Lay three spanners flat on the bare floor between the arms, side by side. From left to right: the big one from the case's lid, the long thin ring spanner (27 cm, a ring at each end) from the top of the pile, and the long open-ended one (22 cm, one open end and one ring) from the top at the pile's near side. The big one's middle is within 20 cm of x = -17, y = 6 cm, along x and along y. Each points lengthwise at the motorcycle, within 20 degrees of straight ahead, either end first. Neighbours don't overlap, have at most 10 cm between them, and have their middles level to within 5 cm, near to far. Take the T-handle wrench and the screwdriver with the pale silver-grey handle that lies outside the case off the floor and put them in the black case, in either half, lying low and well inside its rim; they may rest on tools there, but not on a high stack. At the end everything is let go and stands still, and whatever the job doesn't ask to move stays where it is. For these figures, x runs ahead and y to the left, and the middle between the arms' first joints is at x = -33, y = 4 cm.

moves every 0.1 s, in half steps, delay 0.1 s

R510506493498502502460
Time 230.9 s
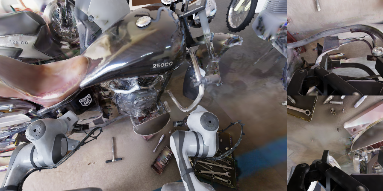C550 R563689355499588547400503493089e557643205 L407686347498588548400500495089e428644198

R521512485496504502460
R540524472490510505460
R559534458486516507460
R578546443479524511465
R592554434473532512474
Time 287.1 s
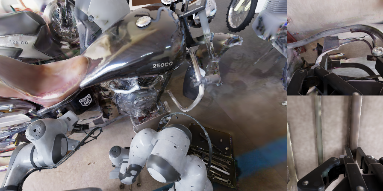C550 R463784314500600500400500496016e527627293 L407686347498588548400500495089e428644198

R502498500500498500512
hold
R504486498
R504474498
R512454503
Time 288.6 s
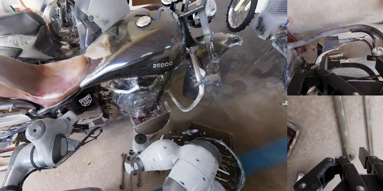C550 R494772329490600500403490521029e542618274 L407686347498588548400500495089e428644198

R653492552512534525500
R639492551513532523500
R627494552513530523500
R609494555511526521500
R596494562511522519500
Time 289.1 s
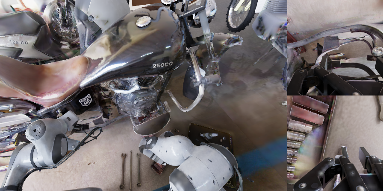C550 R523772341477597511413475543029e549618273 L407686347498588548400500495089e428644198

R576496569509518515500
R562502572507514514500
R548510571503510512500
R538518569501508510500
R524524564499506508500
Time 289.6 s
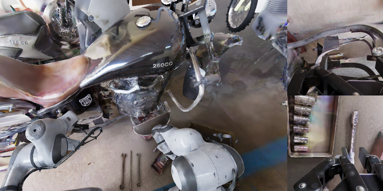C550 R537770353473594520421466551029e552618278 L407686347498588548400500495089e428644198

R512530557498504506500
R499532546
R492532538
R490528527
R491524519
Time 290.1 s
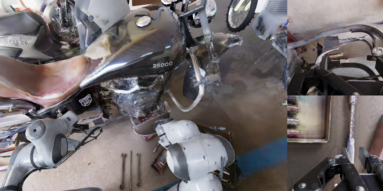C550 R540774363472594520423466553029e549620288 L407686347498588548400500495089e428644198

R491516511
R492512505
R490508501
R490506499
R490504497502498506500
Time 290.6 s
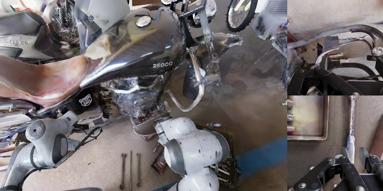C550 R540776365473594520423466554029e548622292 L407686347498588548400500495089e428644198

R490504497
R490504497
R490504497
R490504497
R494504500
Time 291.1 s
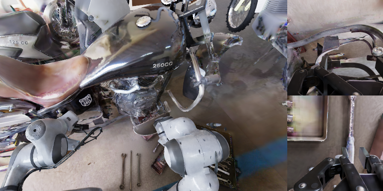C550 R539776364472594520423465553029e548622292 L407686347498588548400500495089e428644198

R496504500
hold
hold
hold
hold
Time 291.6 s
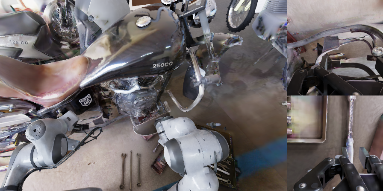C550 R539776364470593520423464553029e548622292 L407686347498588548400500495089e428644198

hold
hold
R500506502
R500510504500498500500
R500514504
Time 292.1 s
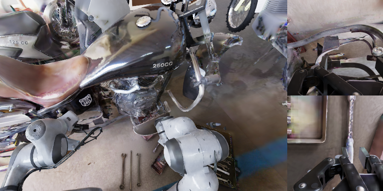C550 R539776364470593520423464553029e548622293 L407686347498588548400500495089e428644198

R498518506500496498500
R498520506500494498500
R496518504
R496518504
R496518504
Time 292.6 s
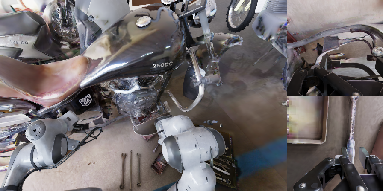C550 R538779365470593520422464551029e547623296 L407686347498588548400500495089e428644198

R498516504
R498514504
R500510504
R498510504
R498508502
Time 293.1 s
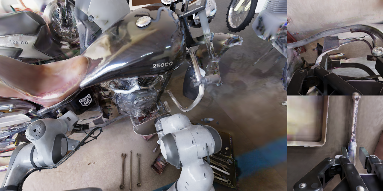C550 R537782366470593519421464550029e545625299 L407686347498588548400500495089e428644198

R498508502
R500508502
R500508502
R500510502
R500500500
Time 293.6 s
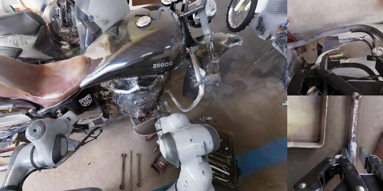C550 R537783366470593520421464550029e545626300 L407686347498588548400500495089e428644198

R500500500
hold
hold
R502502498500500500472
R502504498500500500472
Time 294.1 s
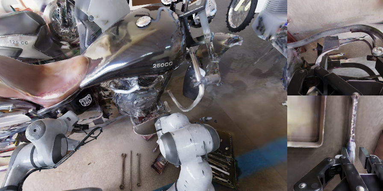C550 R536783367469593520421464550027e545626300 L407686347498588548400500495089e428644198

R502504498500500500475
R502502498500500500481
R502502498500500500481
R502502498500500500481
hold
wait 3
